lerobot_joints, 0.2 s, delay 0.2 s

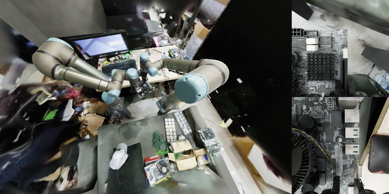R joints 120 -98 132 -124 -87 88, 240 -2 96, -2 4 -100, 84 54 0, 21. L joints -10 -126 148 -112 -90 -132, 96 78 94, 0 0 -100, -54 84 0, 10. Camera -294 -4 874, 39 -2 -92, -2 -100 1
{"right_j1.pos": 119.9, "right_j2.pos": -98.0, "right_j3.pos": 132.1, "right_j4.pos": -124.1, "right_j5.pos": -87.5, "right_j6.pos": 88.4, "right_grip.pos": 23, "left_j1.pos": -10.1, "left_j2.pos": -126.5, "left_j3.pos": 148.0, "left_j4.pos": -112.1, "left_j5.pos": -90.0, "left_j6.pos": -131.7, "left_grip.pos": 11}

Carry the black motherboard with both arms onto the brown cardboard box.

{"right_j1.pos": 123.0, "right_j2.pos": -100.3, "right_j3.pos": 134.2, "right_j4.pos": -124.1, "right_j5.pos": -87.5, "right_j6.pos": 90.9, "right_grip.pos": 0, "left_j1.pos": -18.0, "left_j2.pos": -130.3, "left_j3.pos": 149.2, "left_j4.pos": -109.5, "left_j5.pos": -90.0, "left_j6.pos": -140.1, "left_grip.pos": 0}
